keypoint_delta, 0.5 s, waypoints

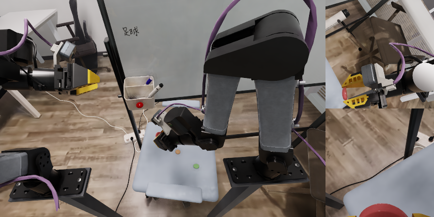R -38 529 329, -63 65 42, 59 4 81, 30. L -208 280 355, 88 36 30, 47 -70 -54, 73. Camera 1418, -4 75 66, 100 6 0

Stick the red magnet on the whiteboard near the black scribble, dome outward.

R510413518457431478421410477 L527517504498447460549442475
